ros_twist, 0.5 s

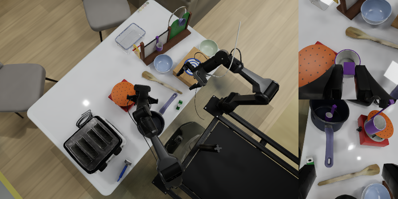R 279 -151 266, 32 64 -70, 92 -3 38, 86. L 414 44 243, 44 -49 -76, -83 -54 -13, 14. Camera 216 227 1154, 16 -19 -97, -77 -64 0

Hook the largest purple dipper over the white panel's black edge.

right_twist: {linear: {x: -0.001, y: 0.002, z: 0.000}, angular: {x: 0.00, y: 0.00, z: 0.00}}
right_gripper: {position: 0.086}
left_twist: {linear: {x: -0.124, y: -0.065, z: 0.000}, angular: {x: -0.09, y: -0.27, z: -0.65}}
left_gripper: {position: 0.000}
